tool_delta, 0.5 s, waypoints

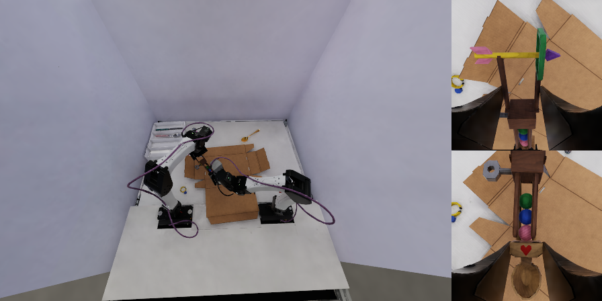R -64 821 357, -61 44 66, 73 -3 69, 40. L -171 791 473, -32 88 36, 75 1 66, 48. Camera 957, 1 84 54, 100 -1 0

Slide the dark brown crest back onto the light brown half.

R526509504494513508460 L471497491500489505458
